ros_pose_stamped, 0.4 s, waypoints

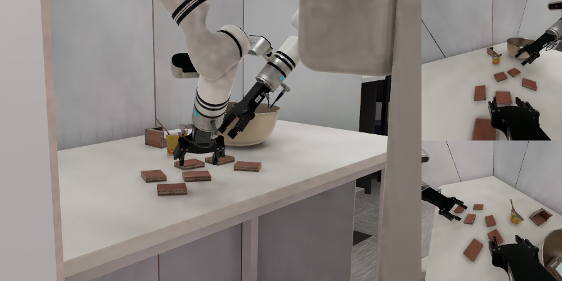R 378 -79 70, 30 60 -74, 90 -44 0, 63. L 277 120 52, 58 -41 -70, -58 -81 -1, 63. Camera -524 913 326, 68 -70 -21, -72 -70 0
right_pose: {position: {x: 0.3779, y: -0.0792, z: 0.0701}, orientation: {x: -0.791, y: -0.495, z: -0.305, w: 0.189}}
right_gripper: {position: 0.0626}
left_pose: {position: {x: 0.2773, y: 0.1204, z: 0.0517}, orientation: {x: 0.879, y: -0.283, z: 0.367, w: 0.114}}
left_gripper: {position: 0.0626}

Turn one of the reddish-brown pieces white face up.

right_pose: {position: {x: 0.3637, y: -0.0776, z: 0.0517}, orientation: {x: -0.681, y: -0.663, z: -0.220, w: 0.218}}
